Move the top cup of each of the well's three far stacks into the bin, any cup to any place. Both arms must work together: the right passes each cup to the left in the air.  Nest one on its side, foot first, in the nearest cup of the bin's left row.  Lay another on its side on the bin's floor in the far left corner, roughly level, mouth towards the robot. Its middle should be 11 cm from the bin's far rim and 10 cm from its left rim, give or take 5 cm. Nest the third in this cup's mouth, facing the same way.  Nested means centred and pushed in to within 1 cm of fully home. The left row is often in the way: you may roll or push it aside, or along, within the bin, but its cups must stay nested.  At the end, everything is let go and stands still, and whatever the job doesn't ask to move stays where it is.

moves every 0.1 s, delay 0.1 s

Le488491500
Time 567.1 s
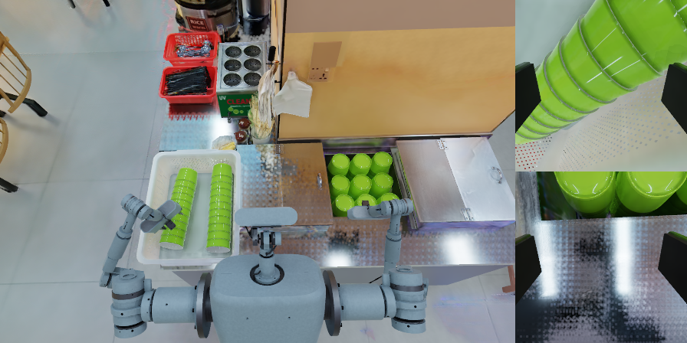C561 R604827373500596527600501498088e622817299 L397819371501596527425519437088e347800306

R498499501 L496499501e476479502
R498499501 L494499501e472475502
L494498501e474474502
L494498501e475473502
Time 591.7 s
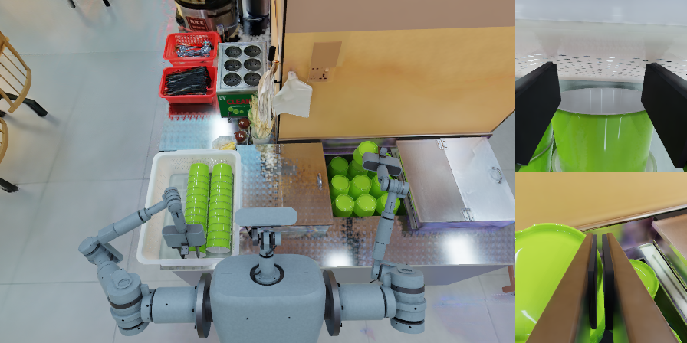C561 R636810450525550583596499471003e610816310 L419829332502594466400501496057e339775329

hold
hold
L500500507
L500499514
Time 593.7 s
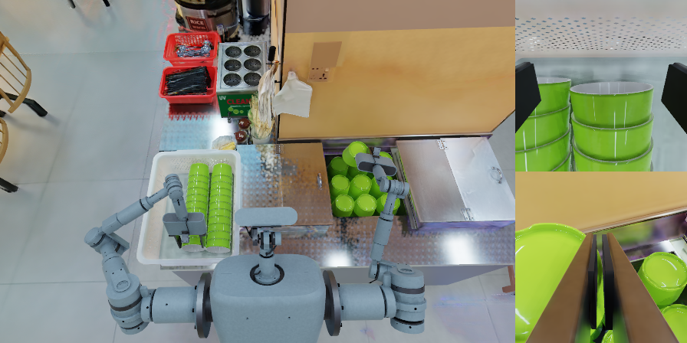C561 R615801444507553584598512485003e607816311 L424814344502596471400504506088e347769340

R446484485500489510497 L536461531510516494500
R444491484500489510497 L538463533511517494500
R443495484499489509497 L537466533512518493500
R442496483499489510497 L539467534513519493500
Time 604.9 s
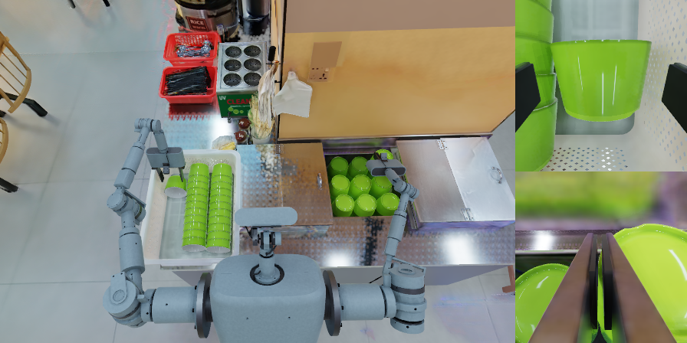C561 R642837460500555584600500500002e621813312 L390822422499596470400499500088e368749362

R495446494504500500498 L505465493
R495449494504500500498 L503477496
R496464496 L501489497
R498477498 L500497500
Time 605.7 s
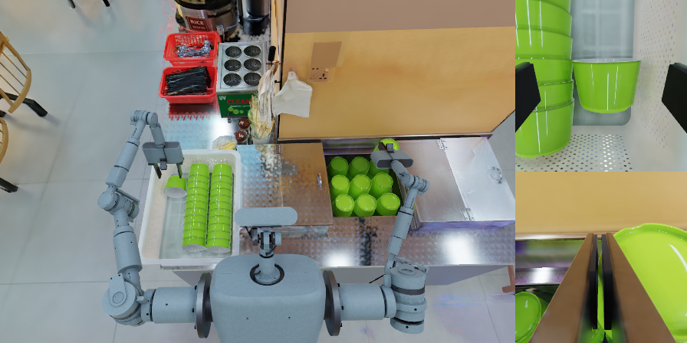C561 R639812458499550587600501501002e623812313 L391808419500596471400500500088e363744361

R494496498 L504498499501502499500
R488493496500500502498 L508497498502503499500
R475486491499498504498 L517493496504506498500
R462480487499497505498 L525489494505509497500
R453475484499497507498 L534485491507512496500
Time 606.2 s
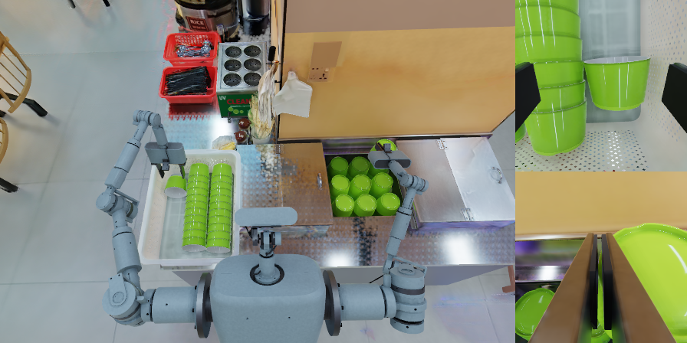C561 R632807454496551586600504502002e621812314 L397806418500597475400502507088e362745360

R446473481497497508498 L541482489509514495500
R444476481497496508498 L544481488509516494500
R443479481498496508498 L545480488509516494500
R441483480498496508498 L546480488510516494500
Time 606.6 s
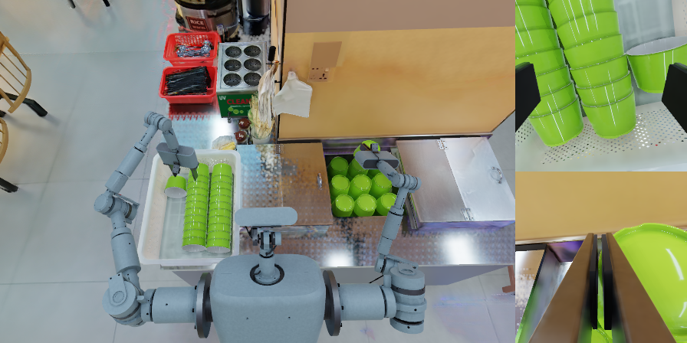C561 R606796445484554583598519507002e612813316 L417797412504599489406508532088e360746359

R440486480498496508498 L545480488510516494500
R439488480498496509498 L546480487509516495500
R438488479498496509498 L547479488509516495500
R439488479497496508498 L546479488509516494500
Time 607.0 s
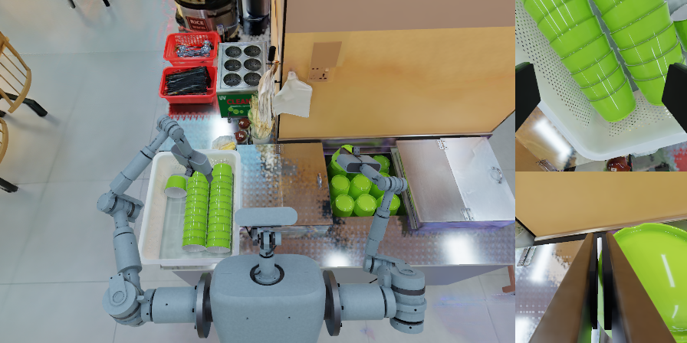C561 R579791436472554580594532511002e600815317 L437789407512599501417509555088e363746360

R439488478497495509498 L546480488510516494500
R439488479498495509498 L545480488510515495500
R439489479498496509498 L546480487509516495500
R438489478497496509498 L546479488509516494500
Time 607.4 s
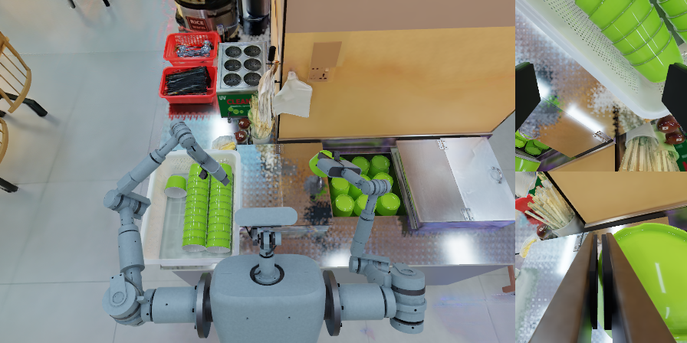C561 R553786427460552575588544516002e585815317 L457780402522597511433507574088e369745363

R438489478497496509498e456497493 L546479488510516494500
R439488479498496508498e458496491 L544482489509515495500
R438488478497496509498 L544484489508514495500
R438488477497495509498 L538494495506510496500
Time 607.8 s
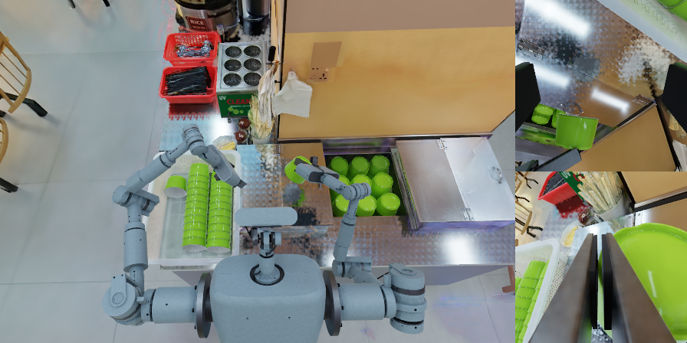C561 R530782419451550571582555518002e571814314 L474773398533593517450502587088e376744366

R438488477497495509498 L532503500504507498500
R444490480497496508498e482498492 L524511504502504499500
R451491483498497507498e491499495 L518516506
R468494488499498504498 L512512505
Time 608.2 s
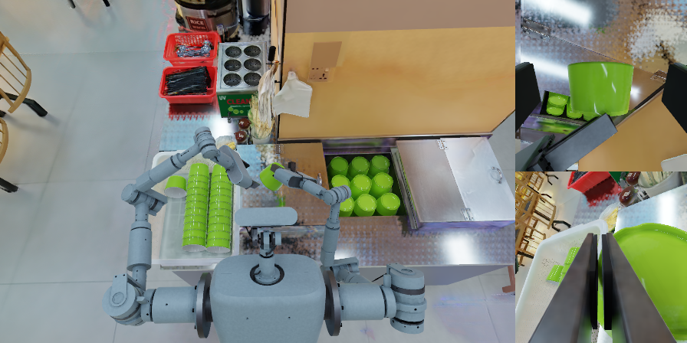C561 R505777410441546566573565519002e560812310 L487774398538591519458498591088e383745367

R481497492499498503498 L507508503
R491499497 L504504502
R498500499e505501503
Re506501504
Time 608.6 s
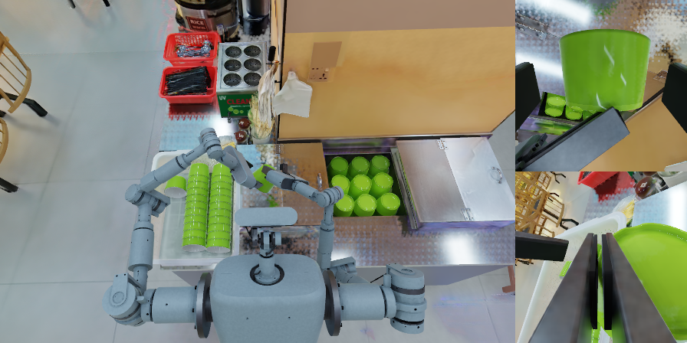C561 R497776407438545564570569520002e558812308 L490777399538591519458498591088e385746367

hold
hold
hold
L503503502
L506507503
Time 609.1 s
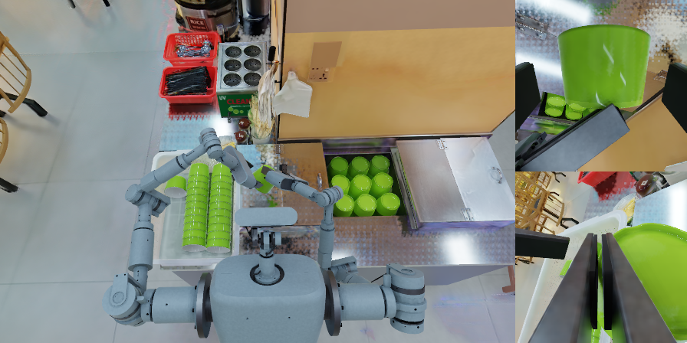C561 R498776408438545564570568520002e559812309 L490777400538591519458498591088e385746367

L512514507
L517519510501500499500
L516518508
L513514506
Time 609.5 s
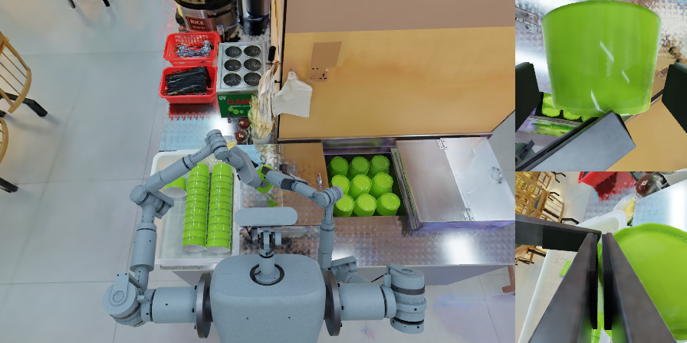C561 R498776408438545564570568520002e559812309 L496784403539590520458498591088e389749368

L508509504
L504505502
L501502501
hold
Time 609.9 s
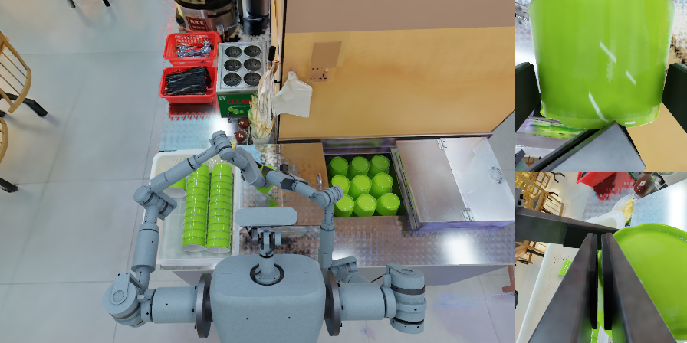C561 R498777408438545564571568520002e559812309 L499786404539590520459498591088e391750368

hold
hold
L500500500500500500472
L500500500500500500472
L500500500500500500473
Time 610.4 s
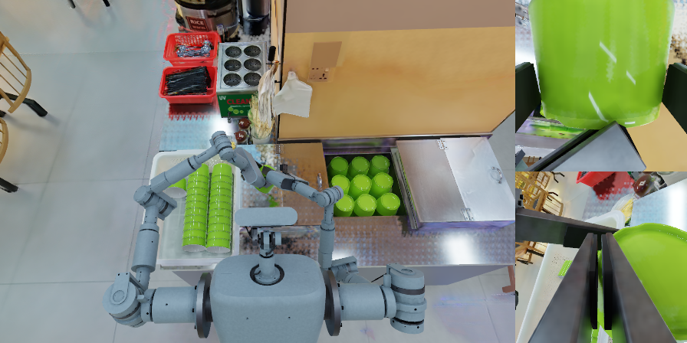C561 R498777408438545564571568520002e559812309 L499786404539590520459498591088e391750368

L500500500500500500473
L500501500500500500473
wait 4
R500500500500500500534
R500500500500500500534
R500500500500500499520
hold
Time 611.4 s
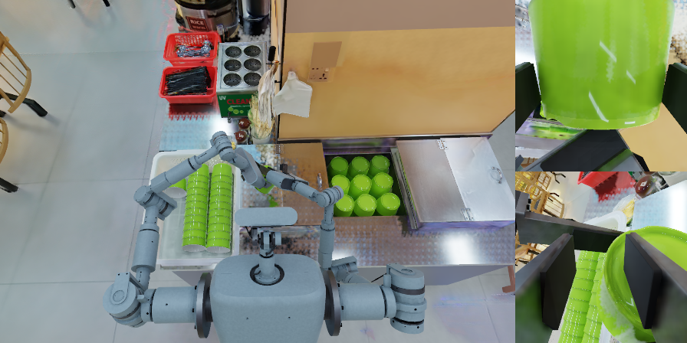C561 R498776408438545564570568520035e559812309 L498787404539590520459498591088e391750368

hold
hold
R504496502
R507492503
R516489505501501498500 L493500499499498501490
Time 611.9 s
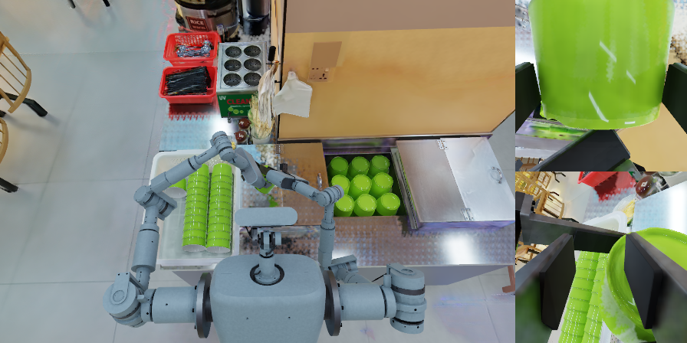C561 R499775408438545564570568520035e559812311 L498787404539590520459498591088e391750368

R525487507502502496500e505495515 L487500499497495502490
R535494508504504492500e508498510 L472501498494491504490
R541501507506506489500 L458502496491487505490
R545505507506507487500 L447502496489483506490
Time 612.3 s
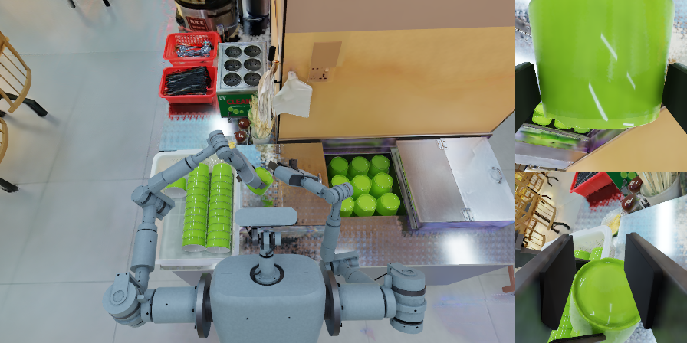C561 R513771411446547570578559520035e562811315 L487788403531594516447503585088e387749367

R544506506506507487500 L440503495487482508490
R537504505505506489500 L438503495487481508490
R532504504504505491500 L438502495487480507490
R521502503503503494500 L438503495487481507490
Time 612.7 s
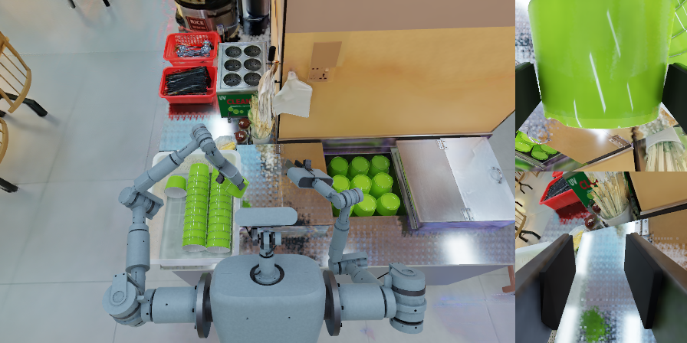C561 R528773413460549577588545517035e569812316 L464789400518598505427510567087e377748365

R513502502502502496500 L438505494487481508490
R506501501e493500495 L439507494488482507490
Re488499495 L439508494488483507490
L439511494488483507490
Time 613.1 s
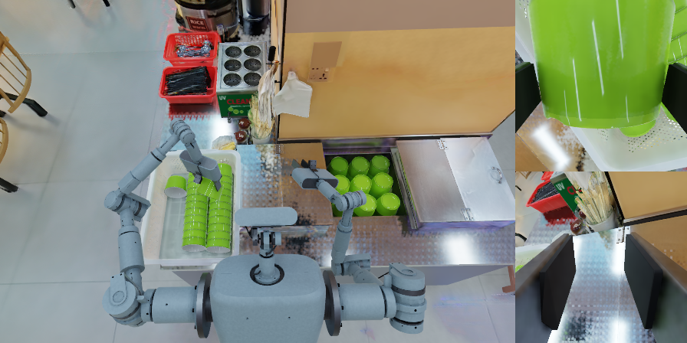C561 R533774414465550579591539515035e572813315 L437791398507599490410511542087e366747361

L440514494489483506490
L440516494489484506490
L438517493489484506490
L443518494490485506490
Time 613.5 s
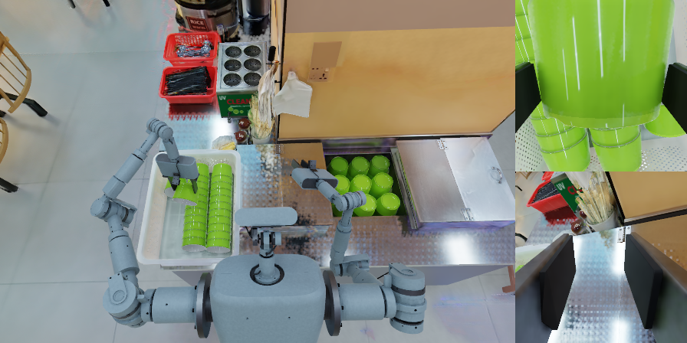C561 R533774414465550579590540515035e570813315 L411797395502597474402507517087e355749355

Re493499498 L446519494490486506490
Re493499497 L463527496493491504490
L478534498496495502490
L490536498498497501490
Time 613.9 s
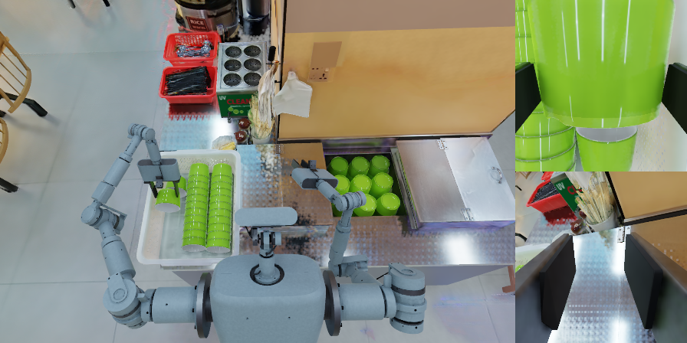C561 R533774414465550579591539515035e569813314 L391807393501593462400500499087e348752350

L498536498
L500525498
L500514499
L500507500
